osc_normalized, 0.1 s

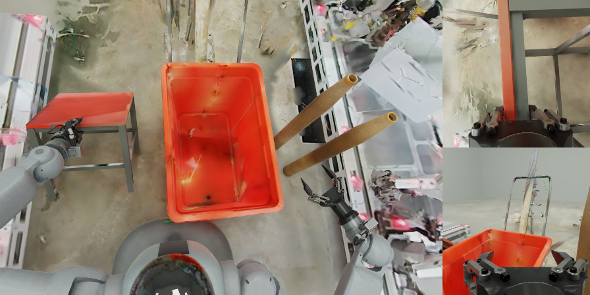R 319 -470 688, 87 46 -17, 47 -88 0, 96. L 580 362 471, 73 -8 -68, -68 -1 -73, 35. Camera 153 1 1533, 29 -17 -94, -5 -98 17

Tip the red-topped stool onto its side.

[0.000, 0.000, 0.000, 0.000, 0.000, 0.000, -1.00, 0.075, 0.000, 0.001, 0.000, 0.045, -0.002, 0.41]
